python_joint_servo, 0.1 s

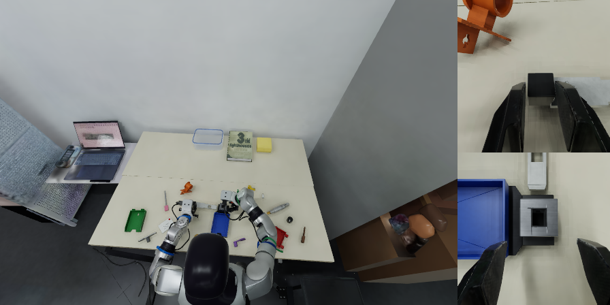R joints -67 -29 43 25 3 38 70, 350 -32 62, 5 50 -86, 99 -11 0, 56. L joints -18 32 -12 -10 -41 40 17, 366 162 30, 85 -11 -52, -13 -99 -2, 22. Camera -48 -63 1021, 62 3 -79, 2 -100 -2
right.servo_j([-1.172, -0.505, 0.757, 0.436, 0.050, 0.671, 1.224])
right.gripper.move(0.056)
left.servo_j([-0.311, 0.552, -0.211, -0.166, -0.714, 0.696, 0.300])
left.gripper.move(0.022)

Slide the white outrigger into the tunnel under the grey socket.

right.servo_j([-1.165, -0.490, 0.758, 0.449, 0.047, 0.670, 1.208])
right.gripper.move(0.049)
left.servo_j([-0.311, 0.551, -0.210, -0.171, -0.714, 0.699, 0.307])
left.gripper.move(0.000)
